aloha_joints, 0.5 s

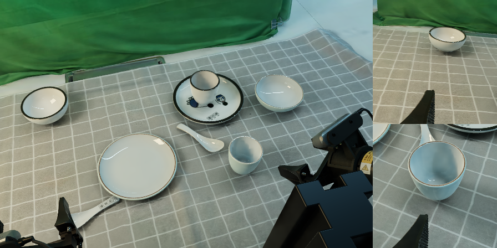R joints 23 41 -9 5 7 -8, 197 -202 122, 70 34 -63, 42 -91 -3, 99. L joints 5 -1 2 -14 15 7, 180 293 163, 98 0 -22, 2 -99 12, 99. Camera -92 109 661, 61 -16 -77, -26 -97 0
[0.080, -0.013, 0.030, -0.246, 0.270, 0.130, 1.00, 0.409, 0.717, -0.165, 0.082, 0.119, -0.141, 1.00]

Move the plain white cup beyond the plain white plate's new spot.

[0.080, -0.013, 0.030, -0.246, 0.270, 0.130, 1.00, 0.571, 1.105, -0.333, 0.041, 0.005, -0.117, 1.00]
